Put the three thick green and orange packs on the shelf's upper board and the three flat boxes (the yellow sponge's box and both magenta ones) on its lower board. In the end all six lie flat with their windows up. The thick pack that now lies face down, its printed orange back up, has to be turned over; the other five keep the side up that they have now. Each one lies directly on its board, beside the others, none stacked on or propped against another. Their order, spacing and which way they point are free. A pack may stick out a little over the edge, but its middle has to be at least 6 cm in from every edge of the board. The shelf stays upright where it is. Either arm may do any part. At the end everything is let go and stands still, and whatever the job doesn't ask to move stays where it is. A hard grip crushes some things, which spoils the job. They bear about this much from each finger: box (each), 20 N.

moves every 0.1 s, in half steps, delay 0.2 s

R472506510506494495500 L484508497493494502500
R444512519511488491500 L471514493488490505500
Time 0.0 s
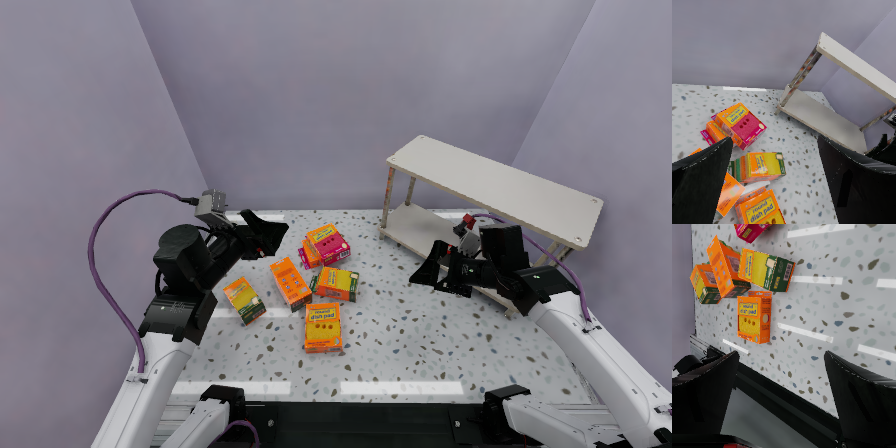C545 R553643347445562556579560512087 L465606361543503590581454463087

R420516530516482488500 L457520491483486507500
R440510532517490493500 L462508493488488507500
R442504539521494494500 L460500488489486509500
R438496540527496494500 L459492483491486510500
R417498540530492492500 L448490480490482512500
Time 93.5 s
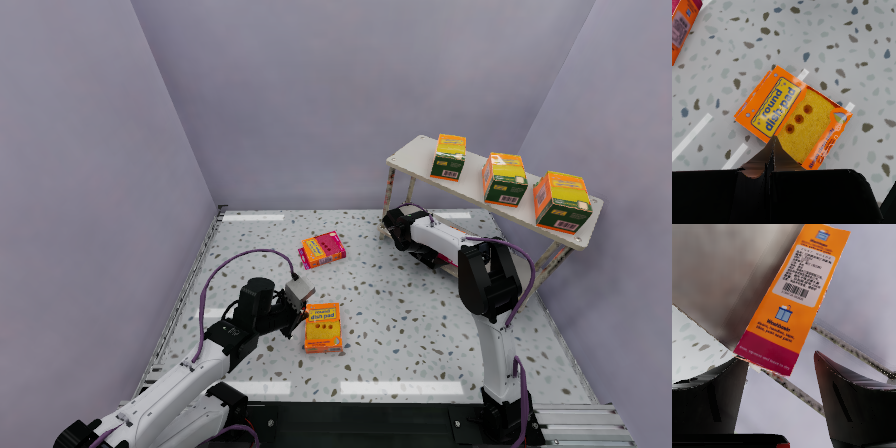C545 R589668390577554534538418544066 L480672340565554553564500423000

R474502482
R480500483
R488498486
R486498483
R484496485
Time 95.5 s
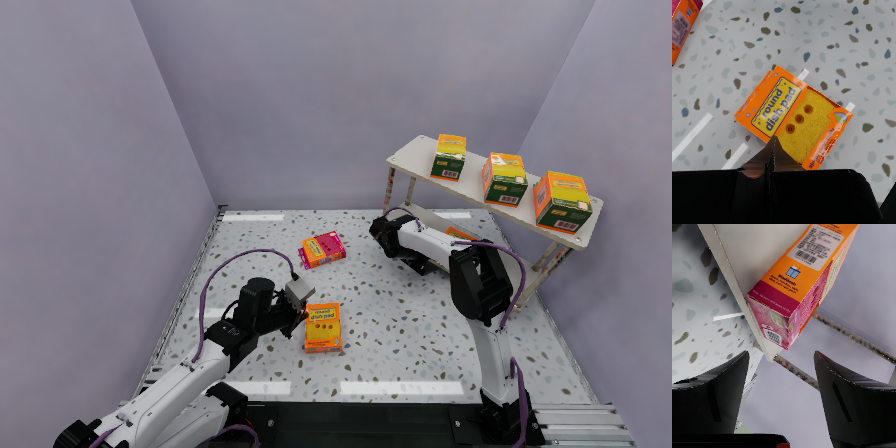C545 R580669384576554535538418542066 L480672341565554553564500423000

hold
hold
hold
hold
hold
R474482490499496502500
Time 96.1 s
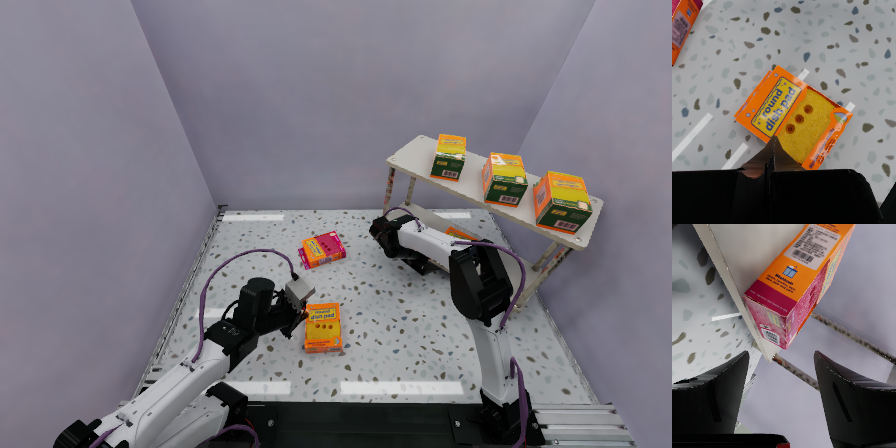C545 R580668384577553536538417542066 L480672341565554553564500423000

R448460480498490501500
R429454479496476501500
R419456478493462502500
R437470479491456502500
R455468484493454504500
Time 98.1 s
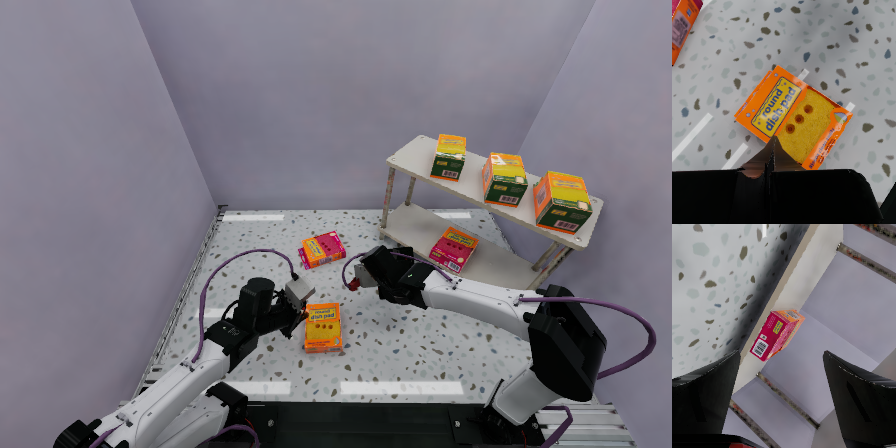C545 R549659371515560579485423561085 L480672341565554553564500423000

R411490484506434521500
R408490480506432521500
R406490478506432521500
R406490472508432521500
R405488467508430521500
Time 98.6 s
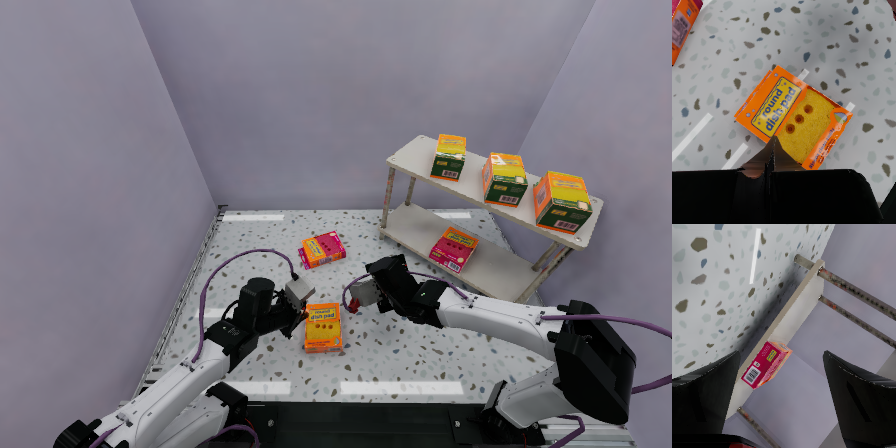C545 R540662367488561578469423556085 L480672341565554553564500423000

R405488463508430521500
R406486459510430522500
R405484455510430522500
R407484449510430522500
R409482443511428524500
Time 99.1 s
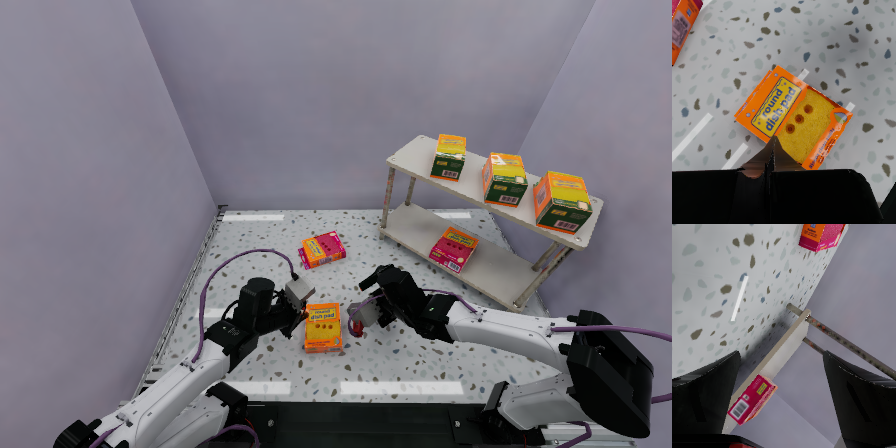C545 R530666361463561570456422545085 L480672341565554553564500423000

R410480439511428524500
R411480434513428525500
R411478429513428527500
R414478424515428527500
R418478419515426527500
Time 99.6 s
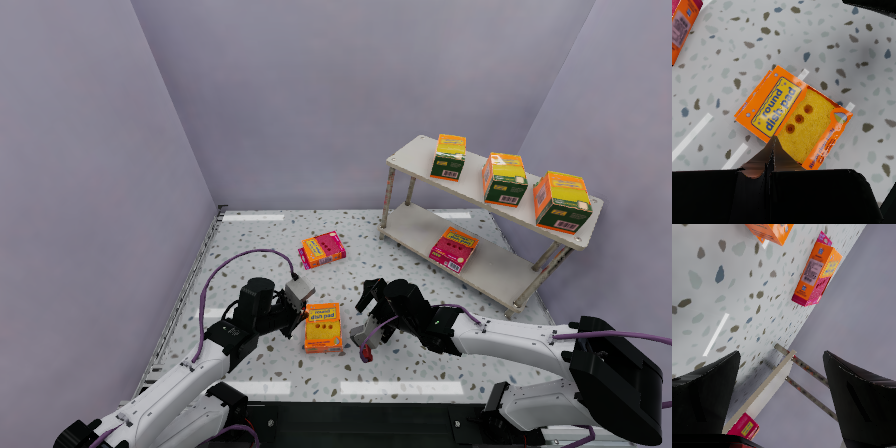C545 R521671352441560554447421529085 L480672341565554553564500423000

R422478420516430530500
R428476426514436529500
R434476434515444527500
R442476443513452525500
R453478455510462522500
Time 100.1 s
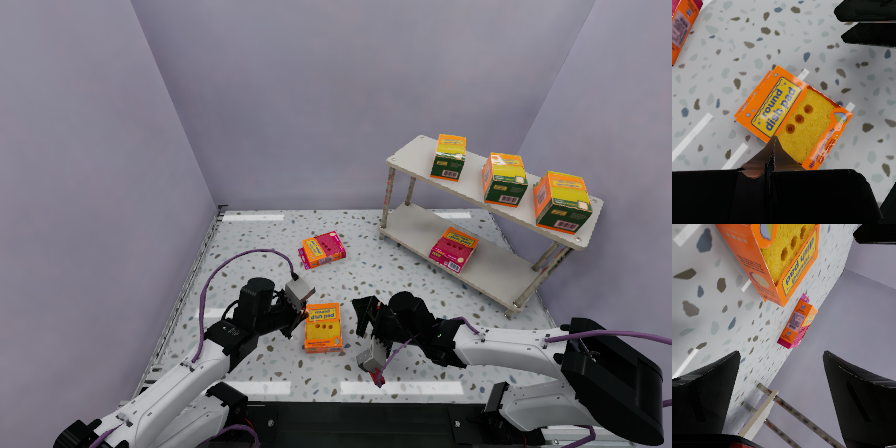C545 R513674342424554536446417511085 L480672341565554553564500423000

R461484463507468519500
R466486469507474519500
R469492472506476516500
R471496472506478516500
R470492474506478516500
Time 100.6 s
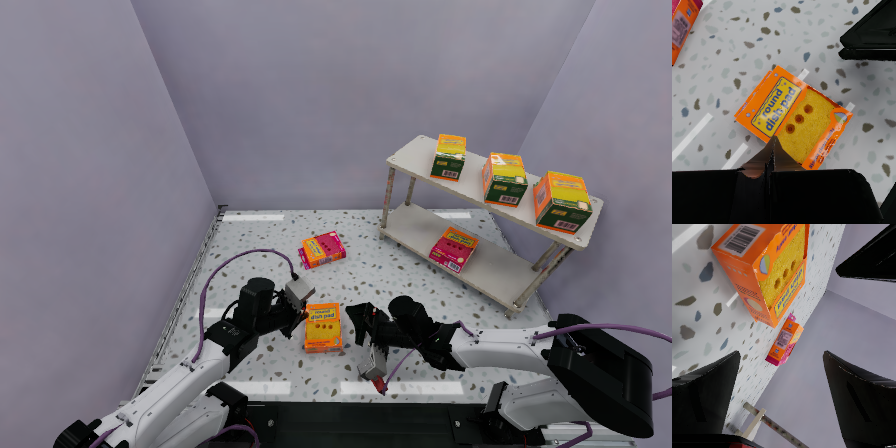C545 R510676339419551530448415504085 L480672341565554553564500423000

R470490474506480516500
R473486473506480516500
R475480474506480516500
R476478476506482516500
R478476477504482516500
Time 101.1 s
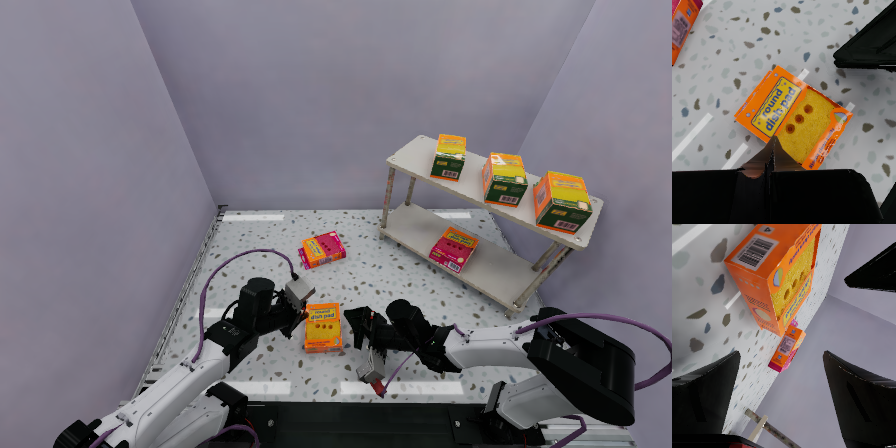C545 R509679339419551529448415503085 L480672341565555553564500423000

R478478475504482514500
R480480475502482513500
R480480475502482513500
R482480478503484511500
R484482483503486509500
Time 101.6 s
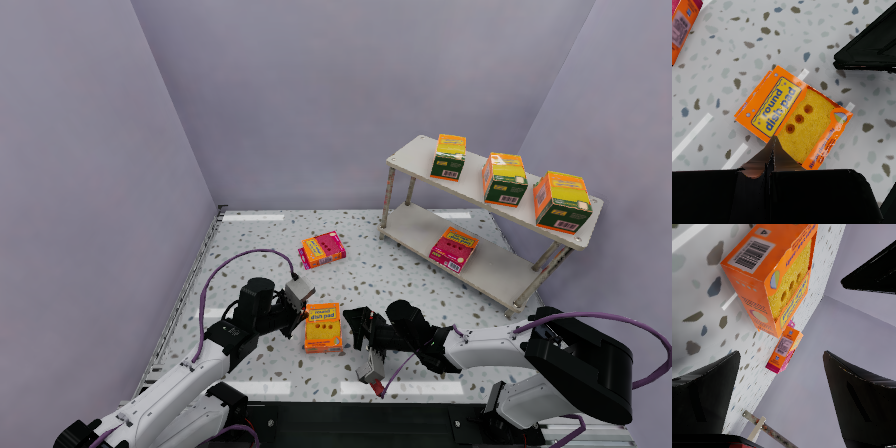C545 R508678338417549527450414501085 L480672341565555553564500423000

R489484488502490507500
R493490494501494504500
R499494498
hold
hold
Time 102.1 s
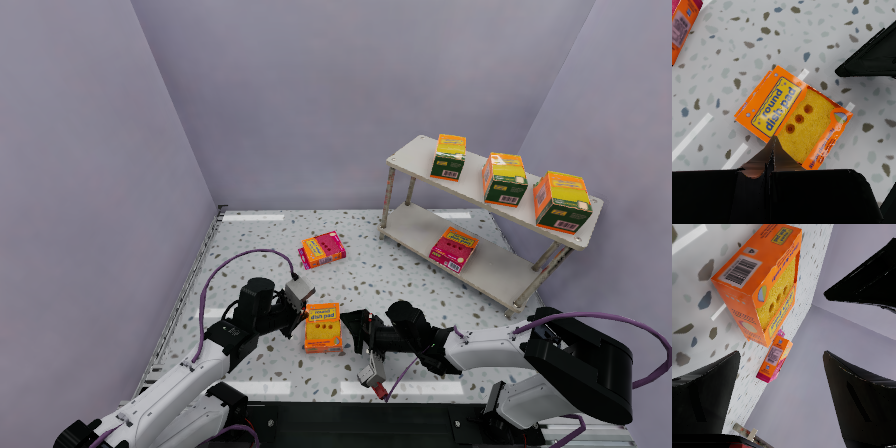C545 R505676335413545522453412497085 L480672340565555553564500423000

R503498503
R503498503
R503500503
R503500503
R503504503
R503504503
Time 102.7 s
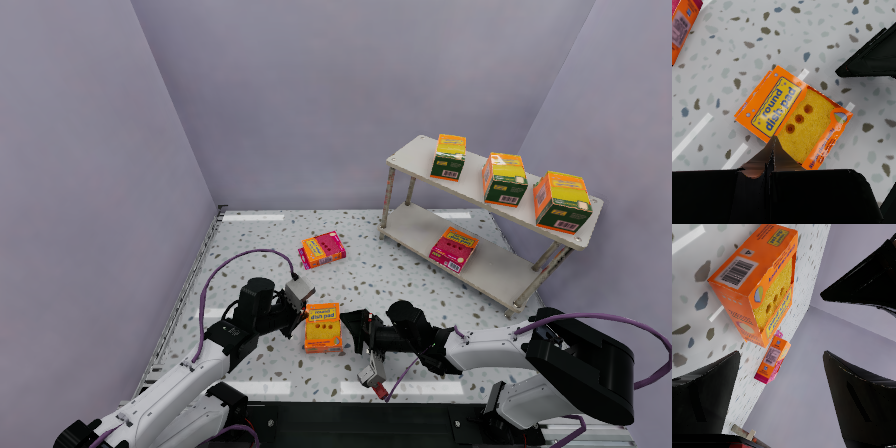C545 R505676335413544522454411497085 L480672340565555553564500423000

R503504503
R504504501
R494514507 L499516502
R486522511 L499532504
R478530516 L498546506
R472532523 L501548511
R465520527503502505500 L504526516509502497500
R457502531506502508500 L504506520512502493500
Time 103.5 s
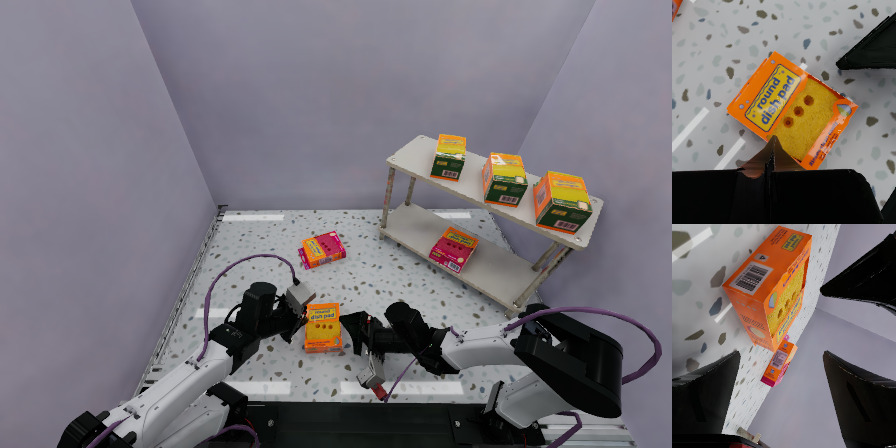C545 R505682335415549520450413500085 L479681339563559550564497423000

R460488530509502511500 L506490521514502494500
R468482524507502511500 L504496516512502495500
R476480516507502511500 L505506512509502497500
R479480513506502508500 L503508509507502498500
R482484511504502507500 L502508507507502498500
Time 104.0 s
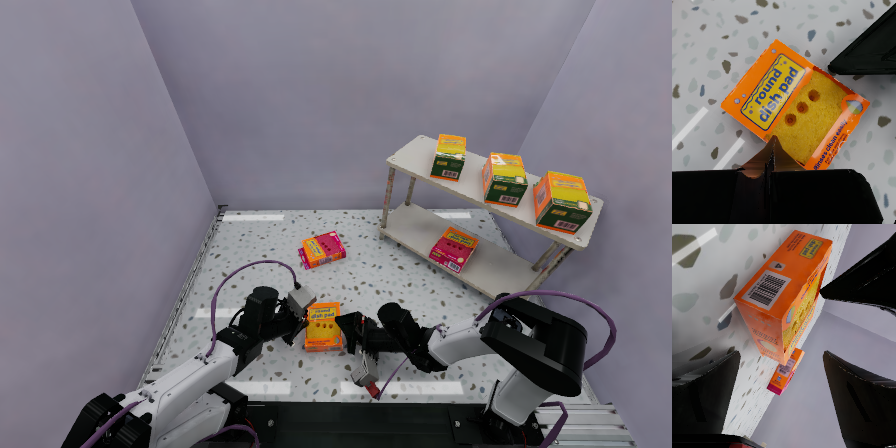C545 R502685338415548521451413499085 L479684340564557552564498423000

R482486511505502506500 L499510502
R484488510503502505500 L497516497
R489492507 L493520494
R495496503 L492520491
L492520491
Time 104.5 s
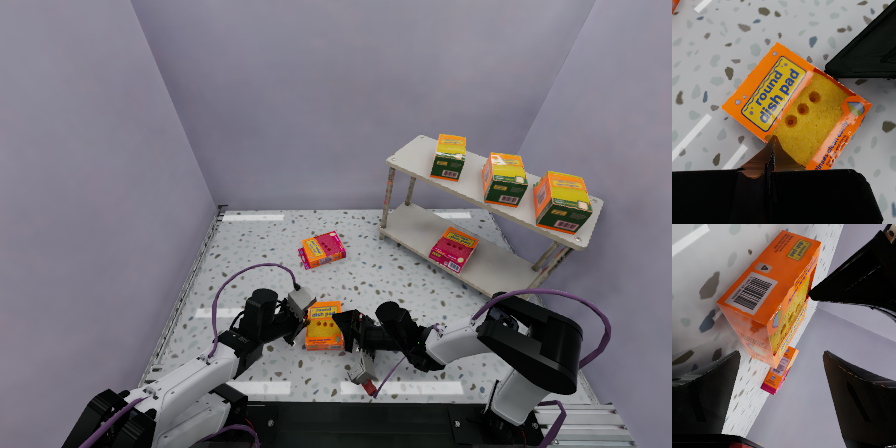C545 R500683339414545523453412498085 L480684341565553554564500423000

L490520491
L490520491495500503500
L490520491494500505500
L490520491494500505500
L490520491494500505500
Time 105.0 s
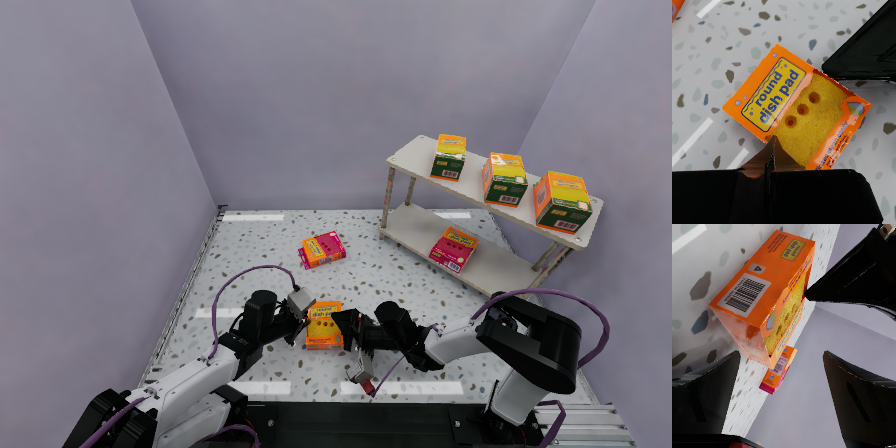C545 R500683340414545523453412498085 L480684341566551555564501423000

L490520491494500505500
L490520491494500505500
L490518491494500505500
L490518491492498506500
L493518489492498506500
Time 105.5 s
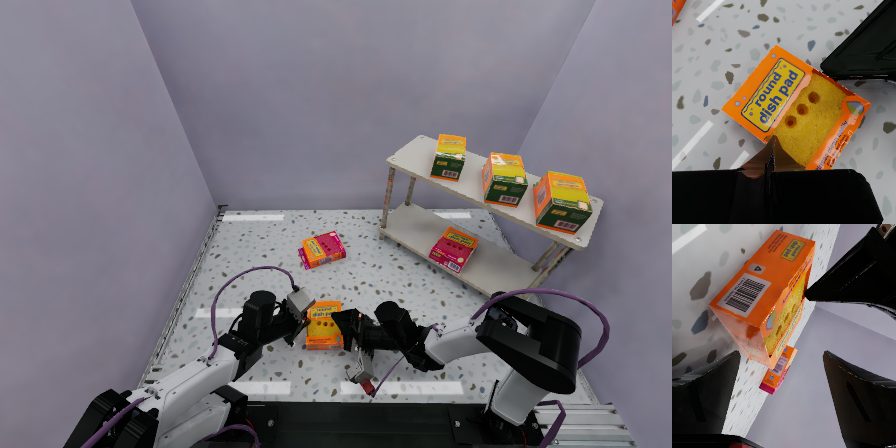C545 R500683340414545523453412498085 L480684341567550554562501422000

L493518489492498506500
L494516492493498504500
L494516492493498504500
L494514492493498504500
L494514492493498504500
L494514492493498504500
L494514492493498504500
L494514492493498504500
L494514492494498505500
L494514492493498504500
L494514492493498504500
R488502498 L494516492493498504500
R473502498 L494518492493498504500
R468502496 L494518492493498504500
R473502498 L494518492494498505500
R480500498 L494518492493498504500
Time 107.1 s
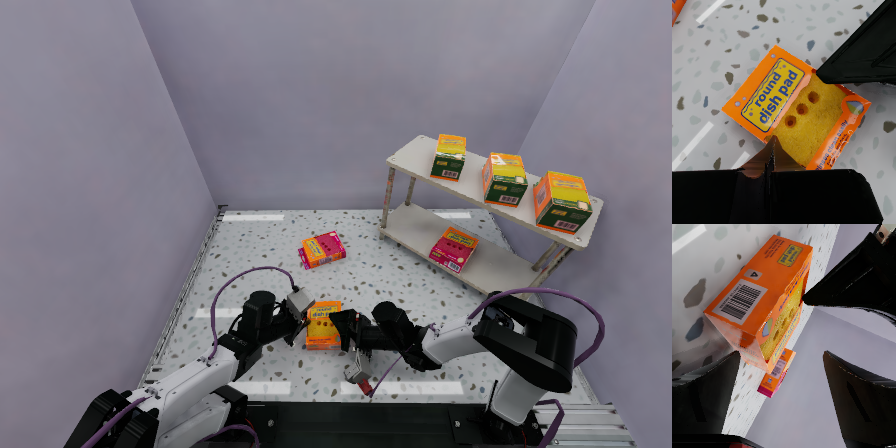C545 R497683339414545523453412497085 L480684341567550554562501422000

R478498496 L494518492493498504500
R477490493499496504500 L494518492493498504500
R476480491498494506500 L494518492493498504500
R474470488498492506500 L494518492493498504500
R472462487500492508500 L492518491493498504500
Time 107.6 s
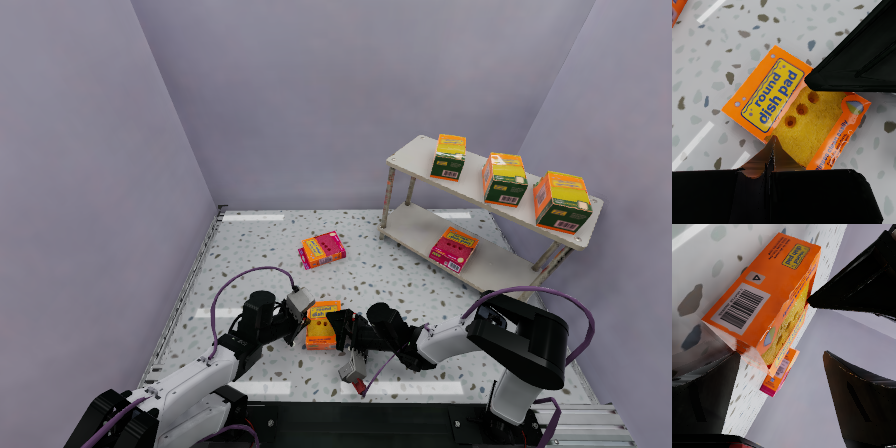C545 R496685341416548526450413499085 L480684341567550555562501422000

R469450486500492508500 L488518490493498504500
R465440485501490511500 L484518491493498504500
R467438484502490513500 L485518489493498504500
R465432483504490516500 L483518488493500504500
R465428485505490518500 L481518488493500504500
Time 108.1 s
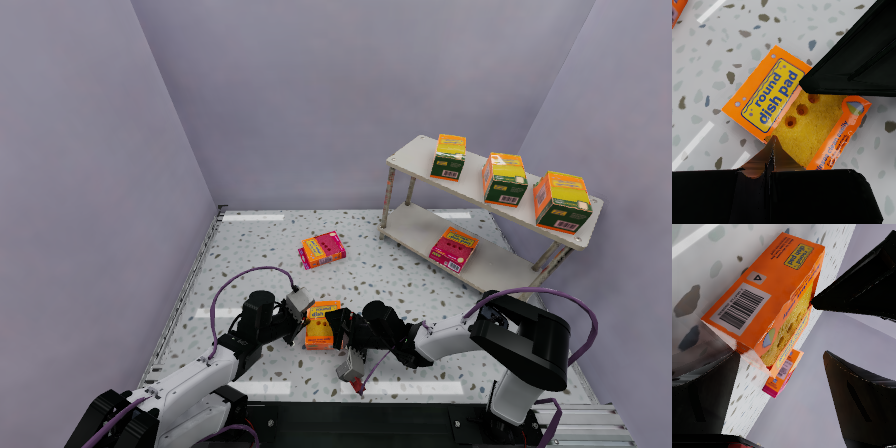C545 R495685341419552525447416502085 L479684342567550555563501422000

R462424487505490518500 L479518487493500504500
R464426487505490518500 L483518487493500504500
R466428490505492518500 L484518485493500504500
R466428490507492519500 L482520484493500504500
R466428490507492519500 L482520482493500504500
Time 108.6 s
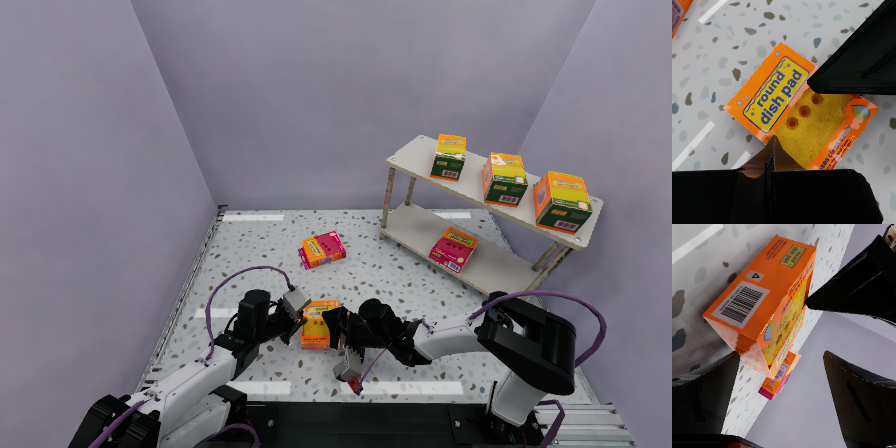C545 R494682340419553524446416502085 L477684342567550555563502422000

R467430490507492519500 L482520482493500504500
R469432491507492519500 L485520481491500503500
R471436491507492519500 L489520482491500503500
R473440492507492517500 L491520481489500503500
R476444491506494516500 L493520481489502503500
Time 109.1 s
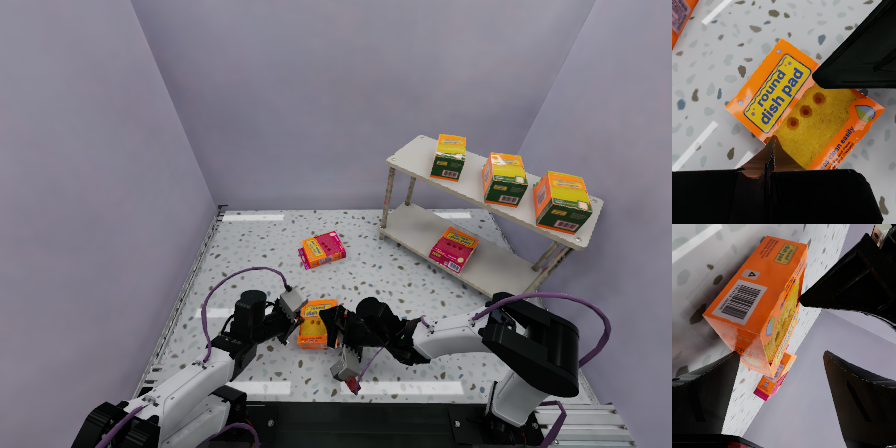C545 R492680340418552524447415502085 L475684342566550556563503423000

R475444492506494516500 L493520481489500503500
R478444491506494516500 L495520482489500503500
R477444493506492516500 L495520482489500503500
R478446491506492516500 L495520482489500503500
R479450494506492516500 L495520482489500503500
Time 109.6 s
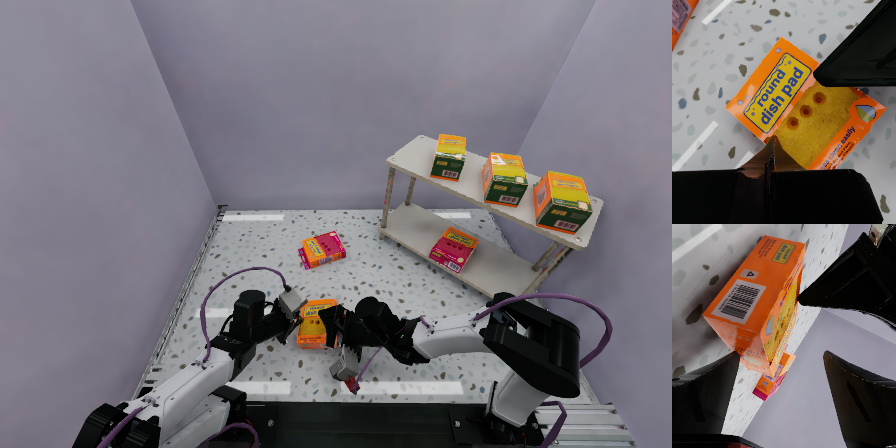C545 R492679340418552524447415502085 L475684342566550556563503423000

R481462494506494514500 L496520480489500503500
R485474495503494511500 L500520479489502501500
R487484496503494509500 L500520479489502501500
R490490497502496507500 L503520478489504501500
R490494497501496504500 L503520478489504501500
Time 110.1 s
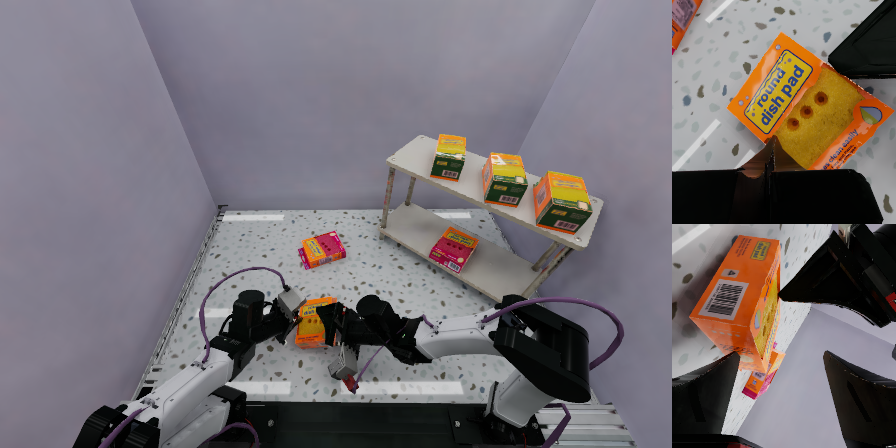C545 R490674339415547524451413499085 L474684343565550557564504424000

R495498496 L505520476487504500500
R497504495 L505520476488504498500
R499512496 L508518475488506498500
R504518495497498495500 L510518474488506498500
R506524495496500493500 L513518472486508498500
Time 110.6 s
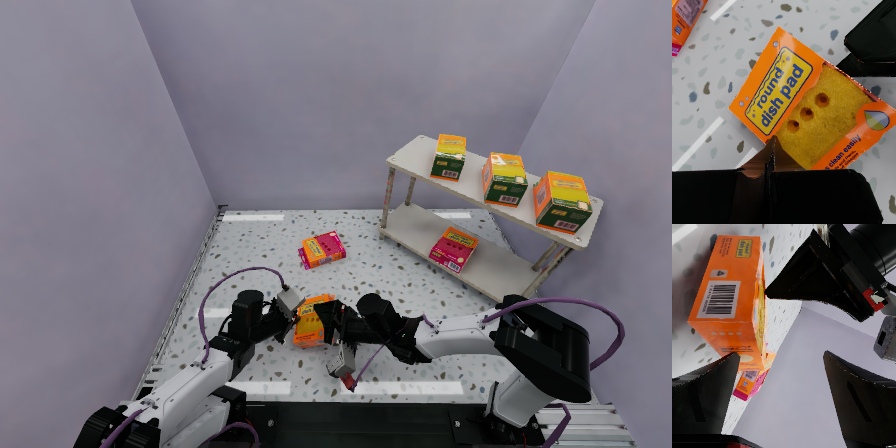C545 R488670340413542524456410497085 L472684344563551559566506425000

R510528495495500490500 L513516472487508496500
R512530495495500490500 L514516473487508496500
R512530495495500490500 L515516471487508496500
R513516498495502490500 L515516471487508496500
R517502499495502490500 L515516471487508496500
R528506498495502490500 L515516471487508496500
R540510500497502491500 L515516471487508496500
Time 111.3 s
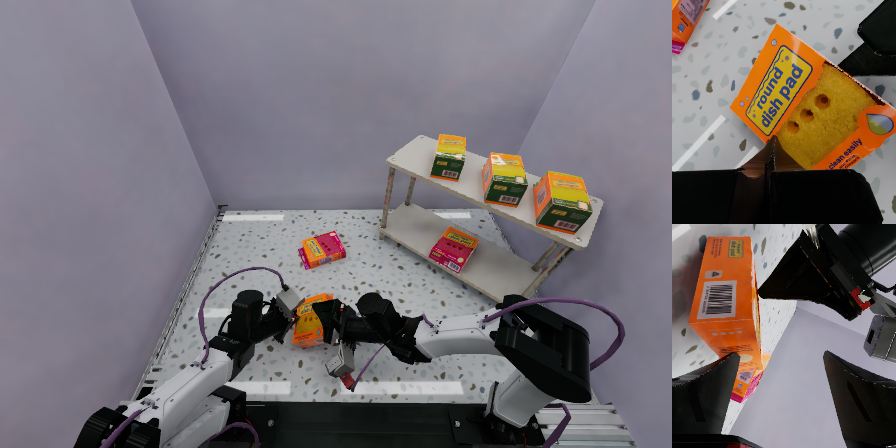C545 R487669339412541523457410496085 L472684344562551560567506426000

R545522503498510493500 L515516471487508496500
R552538509498518491500 L515516471487508496500
R554548514499524489500 L515516471487508496500
R546536522502524492500 L515516471487508496500
R540522527504528495500 L515516471487508496500
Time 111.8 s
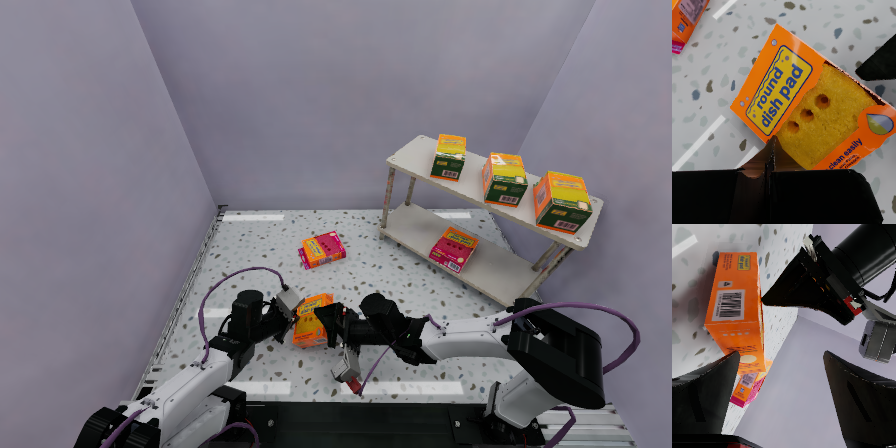C545 R490671335412544517455411497085 L472684344562551560567506426000

R541520531505530497500 L515516471487508496500
R543524530503532497500 L515516471487508496500
R547528531504532495500 L515516471487508496500
R546528533504532495500 L515516471487508496500
R542524534504530495500 L515516471487508496500
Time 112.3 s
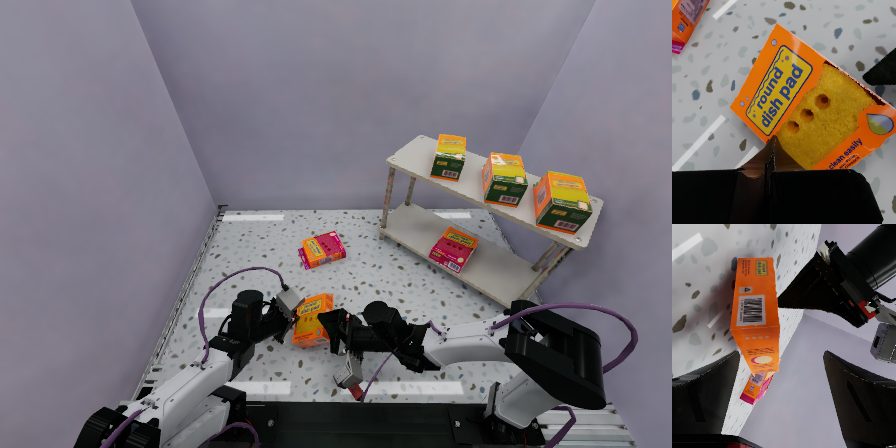C545 R492673334412544520455411499085 L472684344562551560567506426000

R540522533504528495500 L515516471487508496500
R536520534504526495500 L515516471487508496500
R536520534504524495500 L515516471487508496500
R536522532502524492500 L515516471487508496500
R537524530502522492500 L515516471487508496500
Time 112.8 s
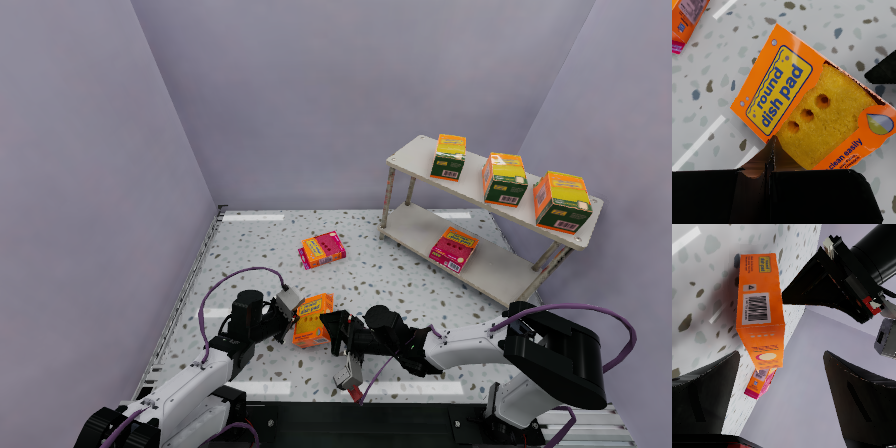C545 R492673334413542523456410499085 L472684344562551560567506426000

R535522529502520492500 L515516471487508496500
R527514527502518494500 L515516471487508496500
R516504522503514497500 L515516471487508496500
R509500517502510499500 L515516471487508496500
R505500512 L515516471487508496500
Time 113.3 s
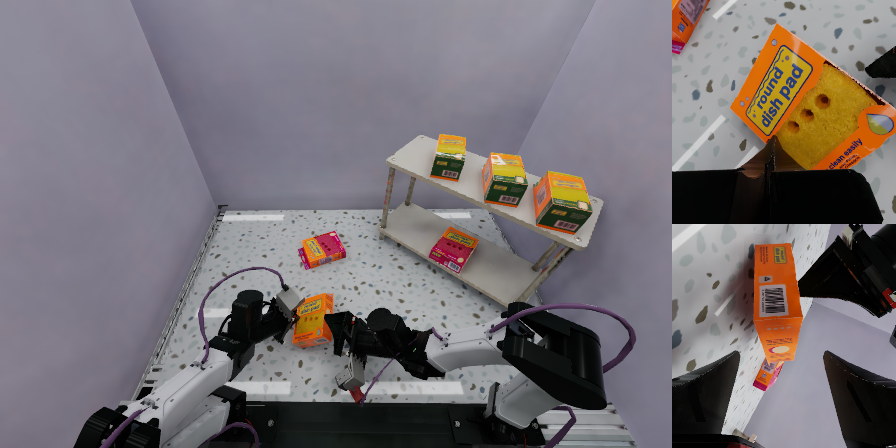C545 R496676336416545529453412502085 L472684344562551560567506426000

R502500507 L515516471487508496500
L515516471487508496500
L515516471487508496500
R497500497 L515516471487508496500
R497500497 L515516471487508496500
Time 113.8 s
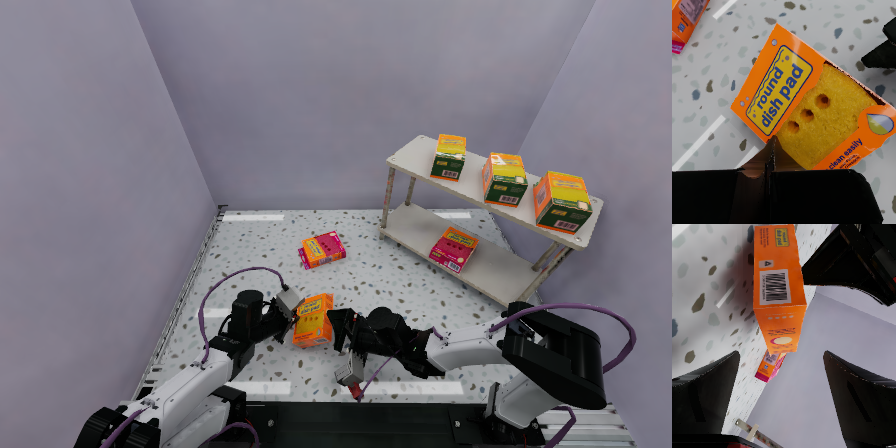C545 R497676338417545533453412503085 L472684344562551560567506426000

L515516471487508496500
L515516471487508496500
R496490499500496500500 L515516471487508496500
R495482503 L515516471487508496500
R481490507 L515516471487508496500
R467498511 L515516471487508496500
R452504513501494502500 L515516471487508496500
R448514513500494500500 L515516471487508496500
R446510513501494502500 L515516471487508496500
R442500514504494507500 L515516471487508496500
R453494509506494508495 L515516471487508496500
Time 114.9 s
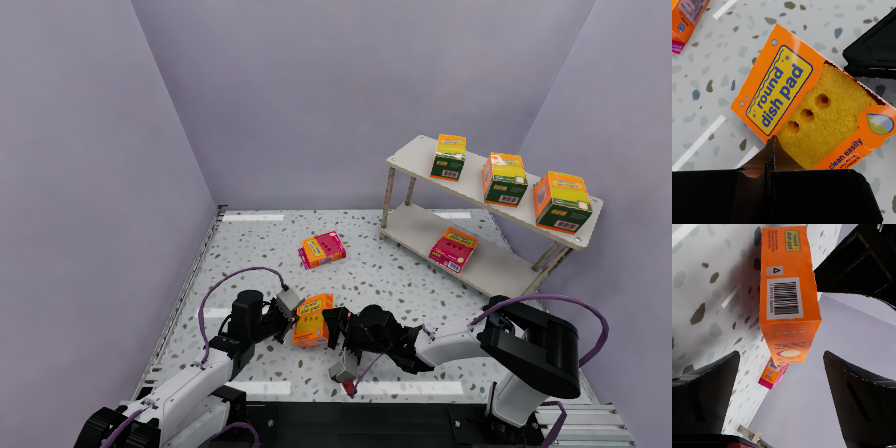C545 R493682341419549532450414505085 L472684344562551560567506426000

R468496503504496507495 L515516471487508496500
R478488497504496507490 L515516471487508496500
R480480496504496507490 L515516471487508496500
R480480496504496507490 L515516471487508496500
R483482495503496505490 L515516471487508496500
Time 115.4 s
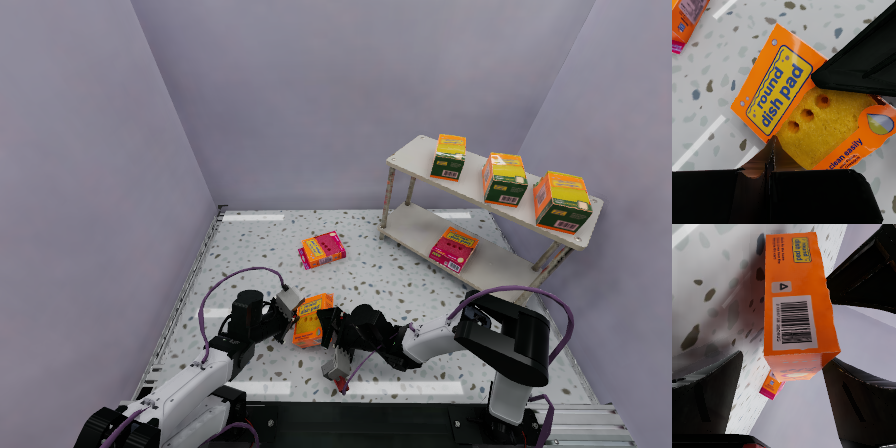C545 R489684343418548532451413505074 L472684344562551560567506426000

R483484495503494505490 L504502493487508496500
R483486495503496505490 L497488510487508496500
R483484495503496505490 L495482515487510494500
R487488494501496502490 L503466509492510493500
R495498494500496500490 L516446503500510492500
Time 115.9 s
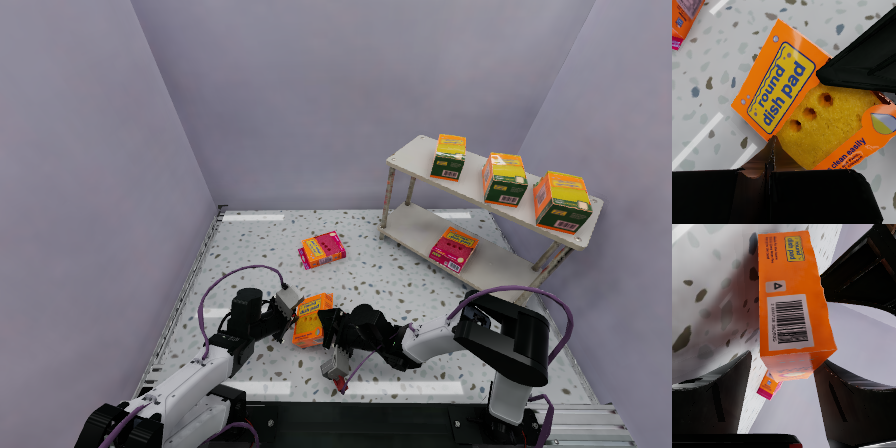C545 R488682343417545533453412503058 L470686345561556557567502426000

R501506496499498498490 L526426504509512490500
R503506497499498498490 L533398529525512487500
R502506499499498498490 L536384548534510483500
R502506499499498498490 L537386551536510484500
R502504499501500498490 L536392548534510483500
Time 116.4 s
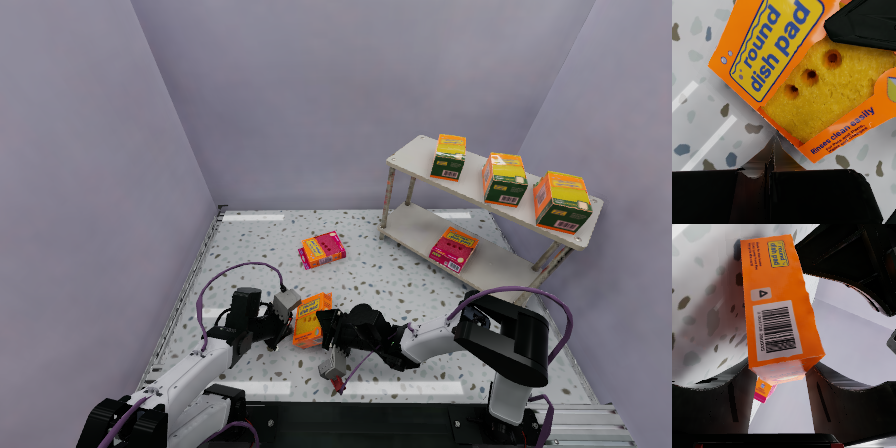C545 R486681342416544531454411502043 L467689337558567546567492426000

R504504501501500498495 L538390547534510483500
R504504501501500498495 L537388551537508482500
R504504501501500498495 L537390551539508482500
R504504501499502498505 L534396552539506482500
R502504501 L534400554537506482500
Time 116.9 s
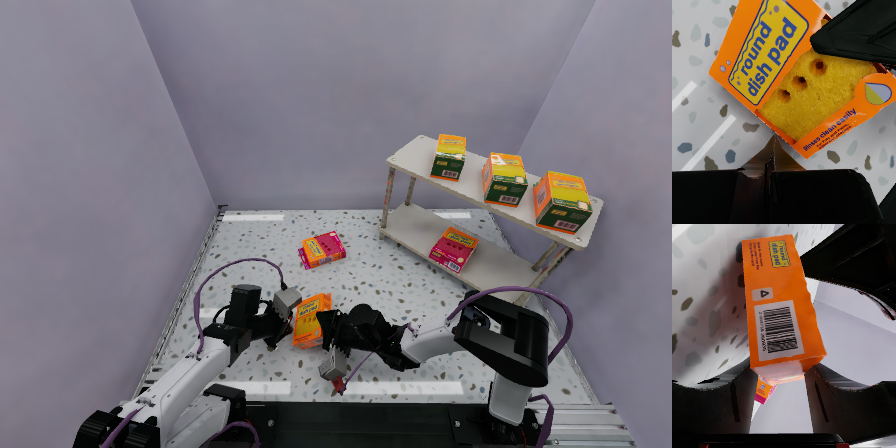C545 R486681342416544531454411502042 L468687336559567545566492425000

R502504501 L533402558537506482500
R504504501 L533402558537506482500
R504504501 L532402560537506482500
R504504501 L533402558537506482500
R504504501 L531410555536506484500
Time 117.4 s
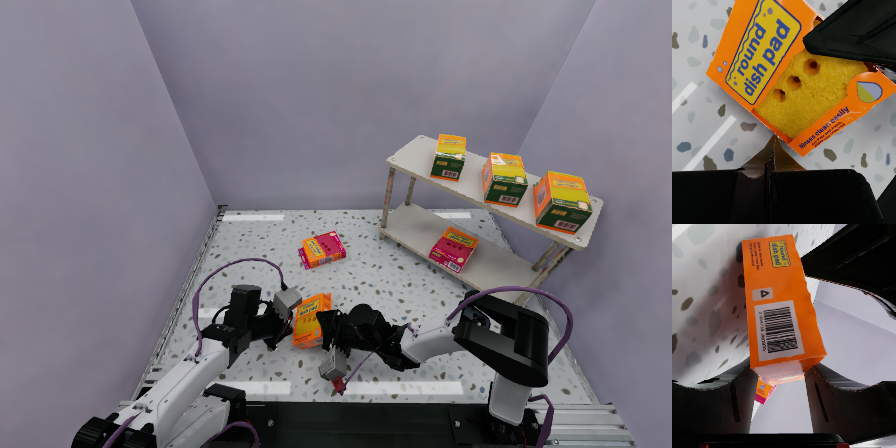C545 R486681342416544531454411502042 L468685336559567545566492425000

R504504501 L527428544530506484500
R502502501 L520452531522504488500
R502504501 L512472522515502492500
L508484515509500497500
L503490511507500498500
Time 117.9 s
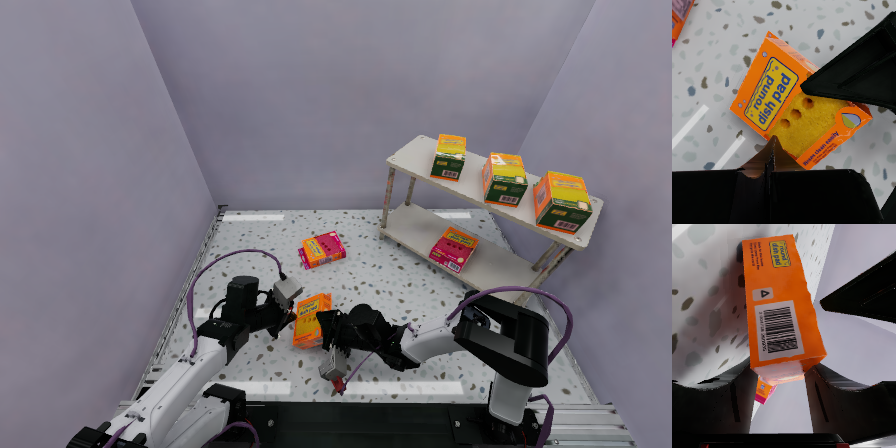C545 R486681342416545531454411502042 L472676342565557551563497423000

L500496506
hold
hold
L498504499
L496504499
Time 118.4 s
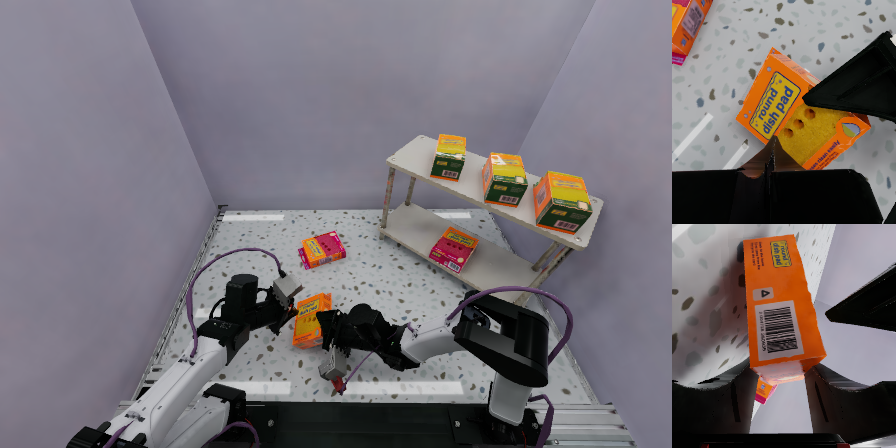C545 R486681342416545531453412502042 L472674343566554553563499423000

L496504499
L499504498
L499504498
L499504498
L497504497
L499504498
L493492494
L490480493
L486468490
L482460490499498502500
L487462502497496503500
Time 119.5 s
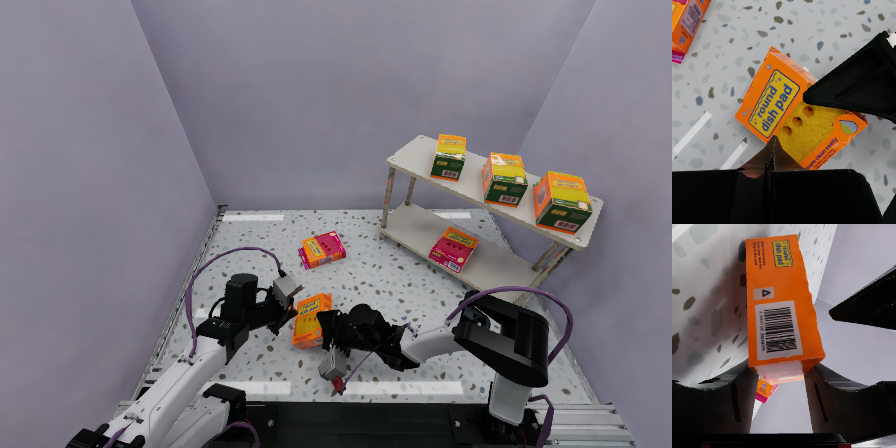C545 R487682342417545532453412503042 L472672343565554553564499423000

L492468512492494506500
R503472503 L496472526489492507500
R504444507 L497476537487490509500
R522428525502510501500 L497490537486488511500
R535412544507518506505 L500496535489486509500
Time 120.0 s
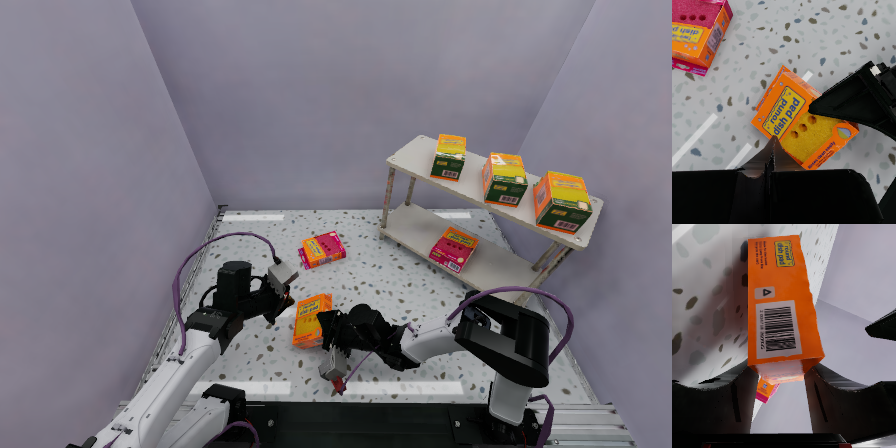C545 R488682342418548531450413504041 L471662347563555555565500424000

R543408557510524509500 L499498531491486508500
R556412571512530510500 L500496534494486507500
R563418575514534510500 L500492540494486507500
R563422573515534511500 L502494542494486507500
R568426573515534511500 L502496542494486507500
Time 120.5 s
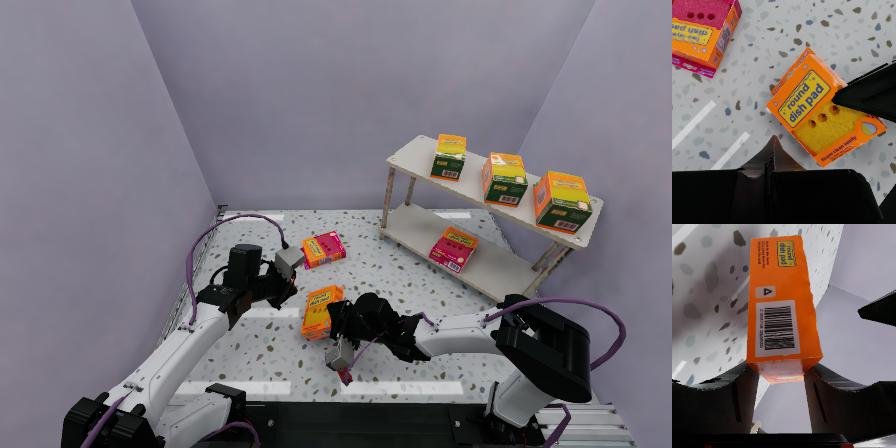C545 R497674347424552539448415512041 L473661354559561554568498427000

R575432569516534509500 L502496542496486507500
R576438565514534508500 L502494540496486507500
R583442558514536508500 L502494540496486507500
R586450553515536507500 L502494542496488507500
R587458549513534506500 L500496542496488505500
